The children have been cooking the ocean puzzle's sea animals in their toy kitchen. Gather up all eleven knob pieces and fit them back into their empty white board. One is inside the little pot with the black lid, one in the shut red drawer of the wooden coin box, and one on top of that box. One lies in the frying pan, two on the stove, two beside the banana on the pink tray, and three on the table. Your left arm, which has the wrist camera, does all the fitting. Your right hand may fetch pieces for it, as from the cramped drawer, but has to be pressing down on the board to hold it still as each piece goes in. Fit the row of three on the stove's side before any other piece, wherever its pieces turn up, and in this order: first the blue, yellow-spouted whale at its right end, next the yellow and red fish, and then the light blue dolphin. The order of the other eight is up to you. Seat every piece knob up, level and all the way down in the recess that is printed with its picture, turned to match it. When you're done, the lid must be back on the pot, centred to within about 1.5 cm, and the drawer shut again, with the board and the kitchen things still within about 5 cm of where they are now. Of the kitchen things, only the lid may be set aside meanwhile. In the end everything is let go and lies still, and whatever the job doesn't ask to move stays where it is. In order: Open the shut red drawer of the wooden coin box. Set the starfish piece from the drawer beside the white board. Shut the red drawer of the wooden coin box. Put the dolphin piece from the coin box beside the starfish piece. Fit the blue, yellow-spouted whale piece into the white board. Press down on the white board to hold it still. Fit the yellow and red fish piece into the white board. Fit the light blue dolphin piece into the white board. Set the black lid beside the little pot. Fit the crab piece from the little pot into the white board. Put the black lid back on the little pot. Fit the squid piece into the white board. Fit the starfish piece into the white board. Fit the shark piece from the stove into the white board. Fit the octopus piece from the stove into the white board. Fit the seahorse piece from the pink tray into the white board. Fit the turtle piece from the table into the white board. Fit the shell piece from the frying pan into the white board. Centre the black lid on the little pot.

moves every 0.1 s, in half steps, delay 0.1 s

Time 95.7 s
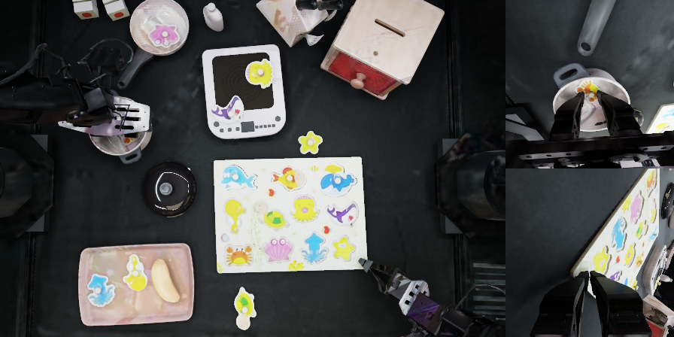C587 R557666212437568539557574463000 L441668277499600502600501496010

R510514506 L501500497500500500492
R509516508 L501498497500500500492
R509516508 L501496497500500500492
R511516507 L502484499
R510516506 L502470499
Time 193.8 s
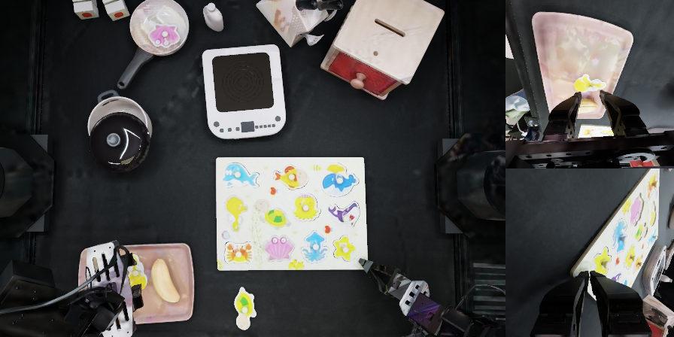C587 R557666212437568539557574463000 L449665206500600500477500597034

R509516508 L496520500
R511516507 L495518503
R510516510 L495512503
R510516510 L495508503
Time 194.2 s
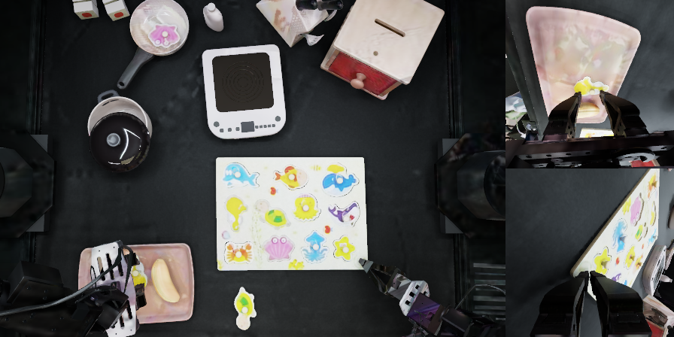C587 R557666212437568539557574463000 L449668206500600500477500597034

R511516507 L495504503
R510516510 L495502503
R510518510 L495502503
R511518507 L495502503
R509516508 L497502502
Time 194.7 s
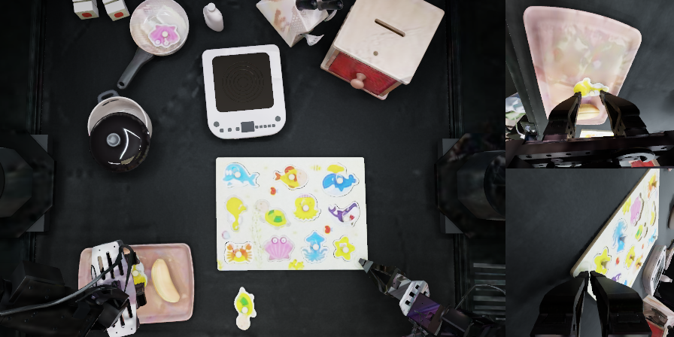C587 R557666212437568539557574463000 L449668206500600500477500597034

R509516508
R511516507
R510516506
R509516508
R509516508 L500500500500500500467
R509516508 L500500500500500500467
R509516508 L500500500500500500480
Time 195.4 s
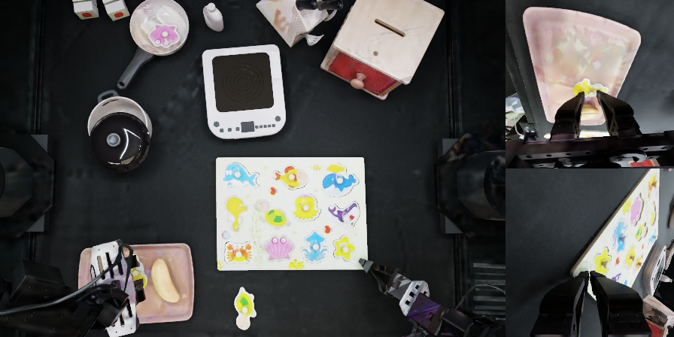C587 R557666212437568539557574463000 L449669206500600500476500597009

R509516508 L500500500500500500492
R509516508 L500500500500500500492
R509516508 L500500500500500500492
R509516508
R511516507
R509516508
R509516508 L500498500
R509516508 L500484500500498500492
R509516508 L500472500500496500492
R509516508 L502436499500472500492
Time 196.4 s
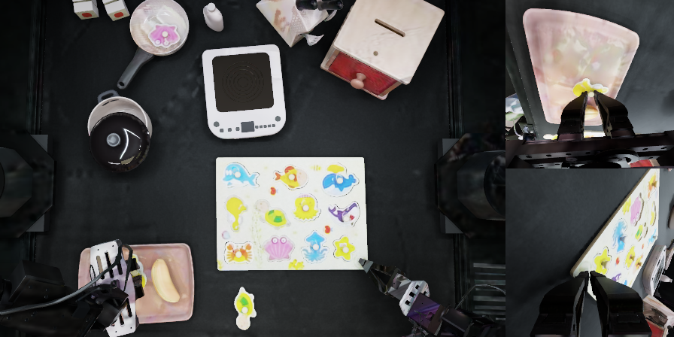C587 R557666212437568539557574463000 L448668207498600501475499597009

R510516506 L507404496500452500492
R509516508 L512370493500426500492
R509516508 L515352494501410502492
R511516507 L525352504504402502492
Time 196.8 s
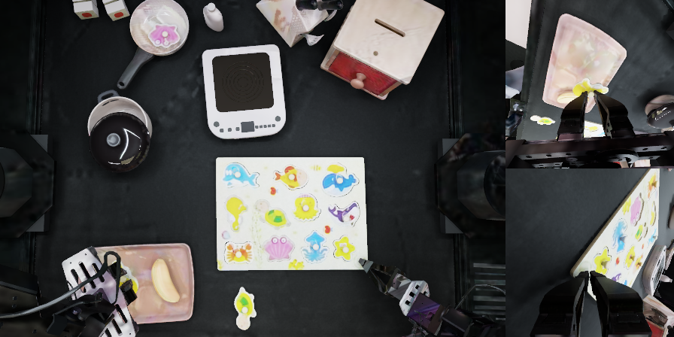C587 R557666212437568539557574463000 L447650207495600501438495578009

R509516508 L537360511505402504492
R509516508 L558392529505406501492
R509516508 L577418541505410501492
R509516508 L596454553508404502492
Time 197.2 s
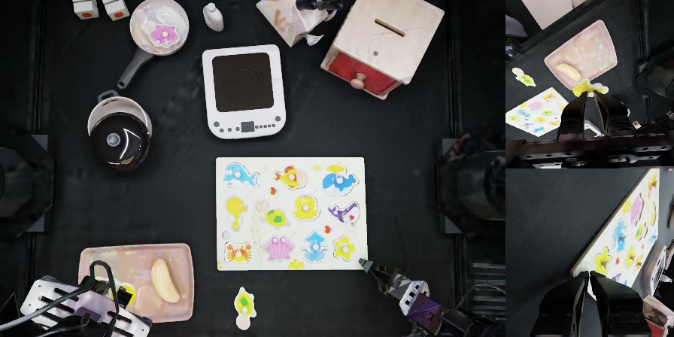C587 R557666212437568539557574463000 L454631210490599502405490530009

R509516508 L608476563511398503492
R509516508 L614486566514394504492
R509516508 L618488568515394503492
R509516508 L618490568517396502492
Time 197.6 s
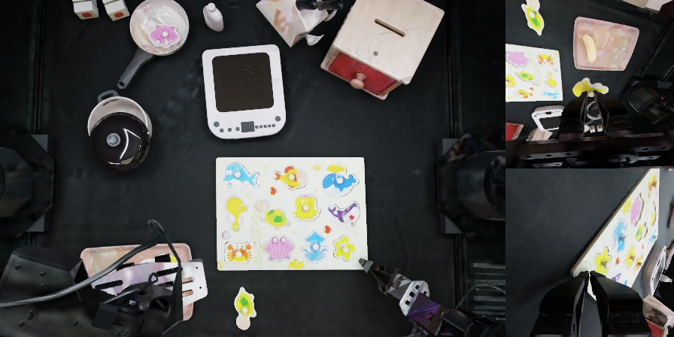C587 R557666212437568539557574463000 L471630220484599502408485465009

R509516508 L614492570517400502492
R509516508 L601514562517408502492
R509516508 L588534556518414499492
R511514507 L562570540521412500492
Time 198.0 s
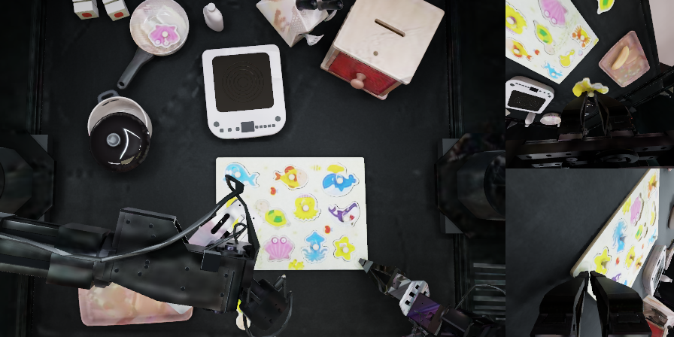C587 R557666212437568539557574463000 L488634230478597502445489417009

R509514508 L544596528522408499492
R510516510 L526602517521416497492
R509516508 L515600514520428498492
R510516510 L507584512514446501492
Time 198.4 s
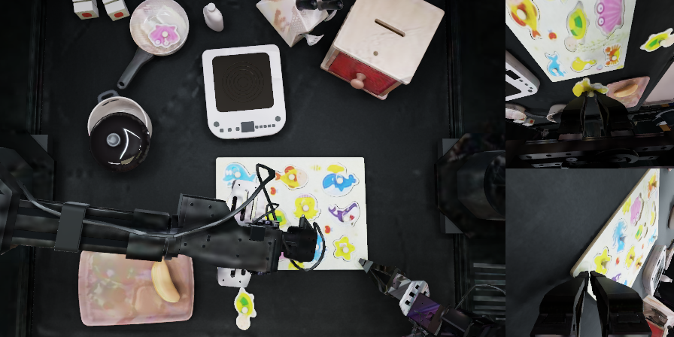C587 R557666212437568539557574463000 L492653232475597502495501400009

R511516507 L507570512511462498492
R509516508 L507542512505478497492
R509516508 L507524512502490496492
R511514507 L506508510
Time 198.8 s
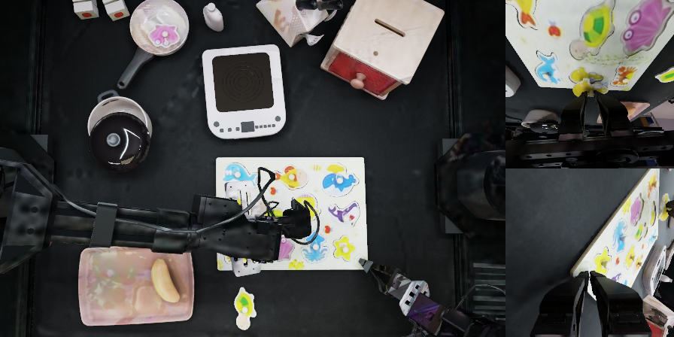C587 R557666212437568539557574463000 L492664232473596503510506401009

R510514506 L508500509
R510516510 L508492509
R510516510 L508492509
R509514508 L509490511
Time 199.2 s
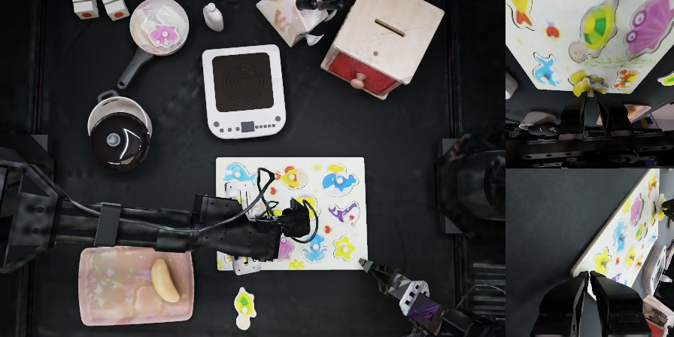C587 R557666212437568539557574463000 L492665232473596503511506401009

R509514508 L509490511
R509516508 L509490511
R509514508 L507490508
R511514507 L505492501
R509514508 L505492501
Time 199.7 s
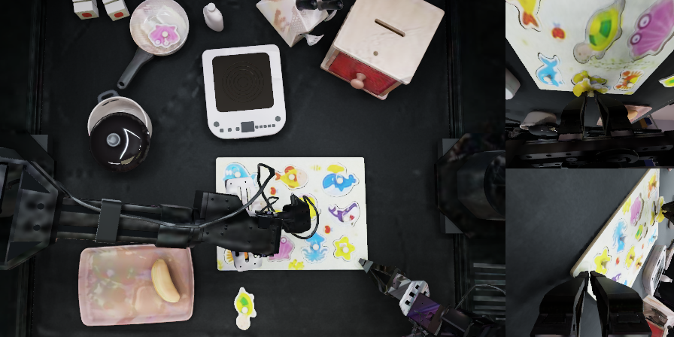C587 R557666212437568539557574463000 L493665234473596503512506401009

R509514508 L504490500
R509514508 L504490500
R510516506 L503492498
R511514507 L502494499
R510516510 L502496499
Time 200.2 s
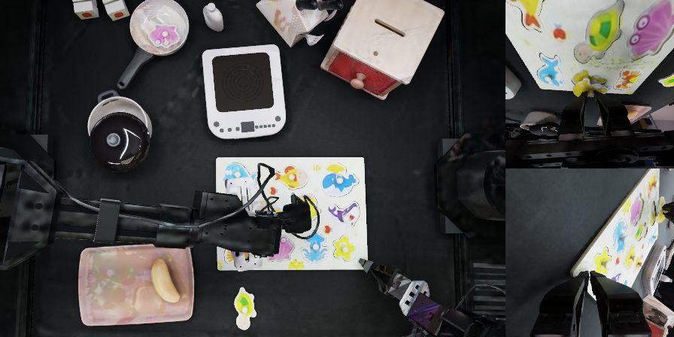C587 R557666212437568539557574463000 L493664234474596503512506401009

R510516510
R510516510
R509514508
R509514508 L504504502
R509516508 L506506503
R510516510 L506510506
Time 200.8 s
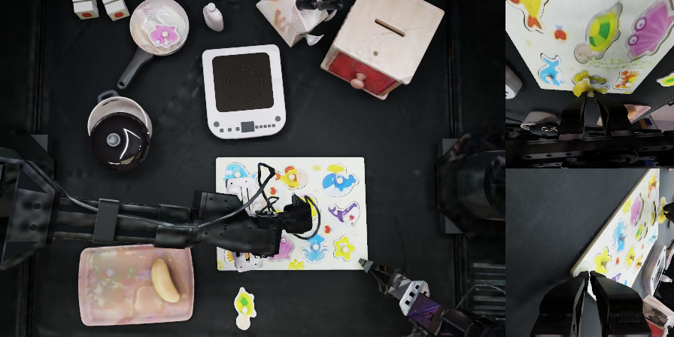C587 R557666212437568539557574463000 L494663234475597502512506401009

R509514508 L504514507
R509514508 L502516508499498503492
R511516507 L500518504
R511516507 L499520505
